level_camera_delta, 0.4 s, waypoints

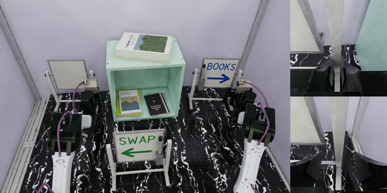R 474 834 910, 3 8 100, 100 0 -3, 77. L -266 828 906, -1 5 100, 100 0 2, 15. Camera 926, 0 68 73, 100 0 0

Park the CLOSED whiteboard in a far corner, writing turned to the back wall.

R500497502501501501499 L496501499499495500485
